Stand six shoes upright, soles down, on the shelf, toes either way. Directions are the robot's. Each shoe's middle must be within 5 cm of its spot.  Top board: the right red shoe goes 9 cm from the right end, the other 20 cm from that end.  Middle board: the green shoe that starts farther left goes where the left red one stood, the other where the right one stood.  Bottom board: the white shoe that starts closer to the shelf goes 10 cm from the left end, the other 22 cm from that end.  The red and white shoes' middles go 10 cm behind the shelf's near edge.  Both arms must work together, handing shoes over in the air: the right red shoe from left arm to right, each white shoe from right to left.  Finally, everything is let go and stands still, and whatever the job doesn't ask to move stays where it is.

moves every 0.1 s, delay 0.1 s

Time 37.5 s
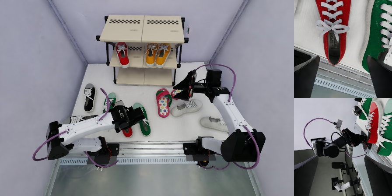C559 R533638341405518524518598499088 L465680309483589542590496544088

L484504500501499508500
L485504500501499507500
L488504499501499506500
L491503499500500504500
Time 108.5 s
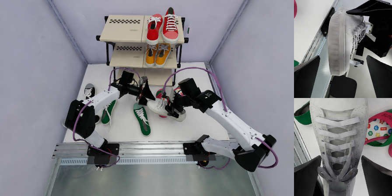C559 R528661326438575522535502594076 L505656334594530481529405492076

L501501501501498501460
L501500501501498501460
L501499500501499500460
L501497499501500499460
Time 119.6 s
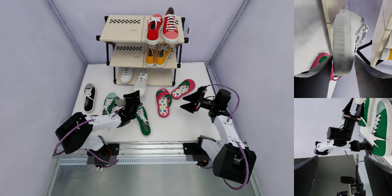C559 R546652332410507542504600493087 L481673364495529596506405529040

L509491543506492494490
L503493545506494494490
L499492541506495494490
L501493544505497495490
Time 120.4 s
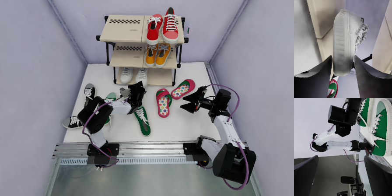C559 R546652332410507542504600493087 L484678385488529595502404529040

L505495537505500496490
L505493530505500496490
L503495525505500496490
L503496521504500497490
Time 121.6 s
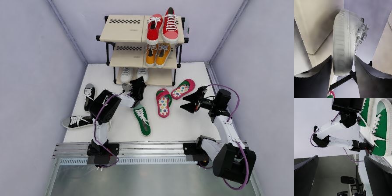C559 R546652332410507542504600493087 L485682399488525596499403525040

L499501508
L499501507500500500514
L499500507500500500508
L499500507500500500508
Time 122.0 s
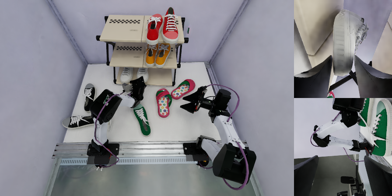C559 R546652332410507542504600493087 L485682399488524596498403524045

L499501507
L498503506
L498505503
L499505501
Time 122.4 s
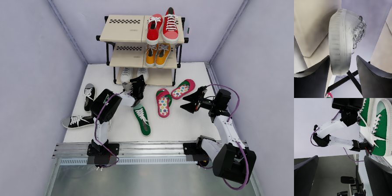C559 R546652332410507542504600493087 L485681401488524596498403524049

L500502500
hold
hold
hold
R498503500502499497500 L499512497491500502514
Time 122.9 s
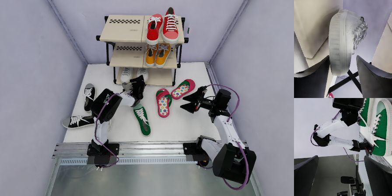C559 R546652332410507542504600493087 L485682401488524596498403524049

R496507500503499494500 L498524495483501504514
R495509500505498492500 L498520501478500503535
R494506501507497490500 L497511505477498501526
R492503501510496488500 L497499496483498499518
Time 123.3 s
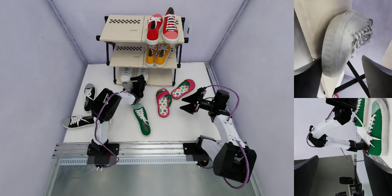C559 R545656332410512542509599493087 L486685403488537592502407537086

R491504500511495487500 L495494484488498499500
R490505500512494485500 L493496467490499501500
R490505501513493484500 L493490459493500502500
R491505501513493483500 L492487453493502503500
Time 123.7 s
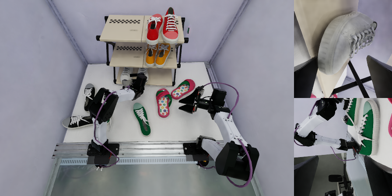C559 R543659332410520539522598501087 L484683401486545588501411545088

R492504501513493483500 L491487452493503505500
R493504500513493483500 L489487449491506509500
R493504501512493484500 L486491446488508513500
R495502501510494487500 L486503452487507514500
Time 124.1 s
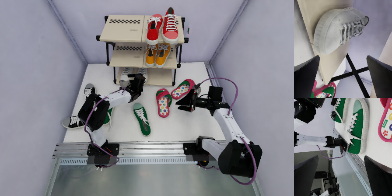C559 R541661332411529535535593511087 L483674393489545589502411545088

R496501502509494488500 L485505452486510516500
R497500502510494489500 L484505452486513518500
R496498502510494489500 L482506451486514518500
R495499502511493488500 L479502451486516520500
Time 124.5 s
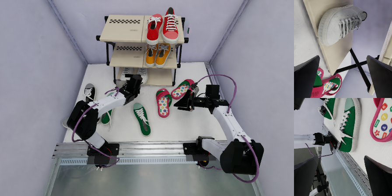C559 R540664332414538532546587519087 L479666382492548587515414549088

R495499502511493487500 L476505452485518521500
R495500503512492485500 L473516452483520525500
R496501503512492484500 L468524453482520526500
R497502504513492484500 L466530455482520527500
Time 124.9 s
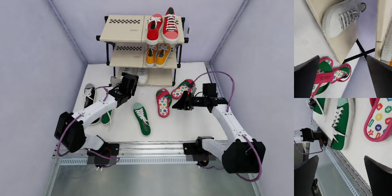C559 R539666331416546530554580528087 L475659374498550586531418548088

R497502504513492484500 L467533455481521527500
R498502504513492484500 L467533456482521527500
R497501505513492484500 L468533456482521527500
R498501506513492484500 L468534456482522526500
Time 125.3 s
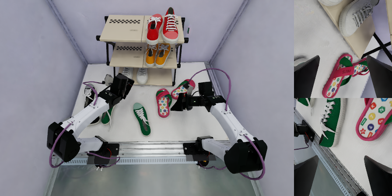C559 R538669331423557527563566540087 L465660366501558581557433547088

R498501506513492484500 L468533456481522526500
R498502506513493484500 L467534457481522525500
R498501507513493484500 L468533456481522525500
R498502508513493484500 L468532456482522525500
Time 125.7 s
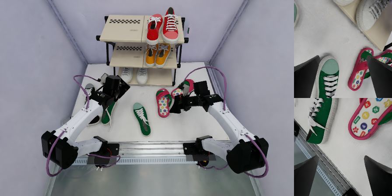C559 R537672330429566526568554549087 L457661360502564577574448542088

R498501509514493484500 L469531455482522524500
R498503510514492485500 L468531455482522524500
R498505511514492485500 L468531455481521524500
R497508511514492486500 L469530456481520523500
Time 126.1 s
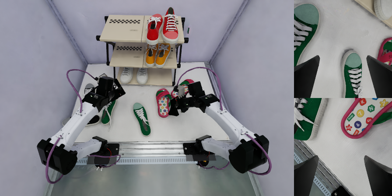C559 R537676330438574526571538559087 L448663353500570571589467532088

R496511510514492486500 L470529457482520522500
R494515510514492487500 L469528458482519522500
R495521508513493487500 L469527459483520521500
R496525506511493488500 L470529460483520521500
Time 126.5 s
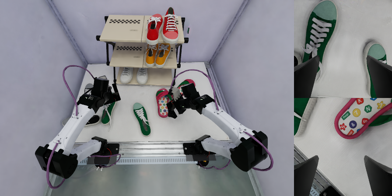C559 R536681330447580527569523568087 L440666346497576565597487520088

R496524506510494489500 L470532462482520521500
R495517508510495492500 L473535465483518519500
R494511510509496494500 L477535469484515516500
R494506510508497496500 L481534472485513513500
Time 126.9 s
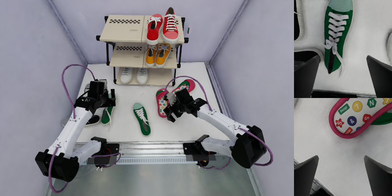C559 R536690329456585527566510574087 L430671340491580559600508505088

R495502510507498498500 L488528476487510509500
R495502507506498499500 L491526480489508506500
R495502506505498499500 L494525482490506504500
R494503505505498499500 L495526483490504504500
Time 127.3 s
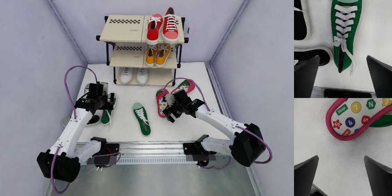C559 R536691330458586529565506576087 L427674338489582556599515498088

R494502505504498499500 L496524485491504503500
R494503504504498500500 L496524487492503503500
R494502505504498500500 L496525488492503503500
R494501504504498500500 L496525488492502502500
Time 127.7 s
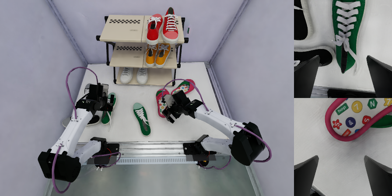C559 R536693329460587529564504577087 L425677338488583555598518495088

R494500505504498500500 L498522487492502501500
R494498505504499501500 L499519487492501501500
R495498505504499501500 L500518487493501501500
R495498504503499502500 L501518486492501500500
